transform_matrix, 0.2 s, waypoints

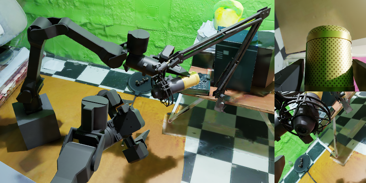R 237 -145 379, 87 38 -31, 12 -77 -63, 85. L 441 -75 383, 58 -80 -15, -3 -20 98, 45. Camera -22 -620 927, 36 67 -64, 88 -47 0
right matrix: 0.476 0.118 0.871 0.237 -0.509 -0.771 0.383 -0.145 0.717 -0.626 -0.307 0.379; gripper: 0.085
left matrix: 0.814 -0.031 0.580 0.441 0.563 -0.200 -0.802 -0.075 0.141 0.979 -0.146 0.383; gripper: 0.045

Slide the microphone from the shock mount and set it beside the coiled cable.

right matrix: 0.477 0.116 0.871 0.237 -0.510 -0.771 0.382 -0.145 0.716 -0.626 -0.308 0.379; gripper: 0.086
left matrix: 0.815 -0.032 0.579 0.466 0.563 -0.200 -0.802 -0.075 0.141 0.979 -0.145 0.387; gripper: 0.000
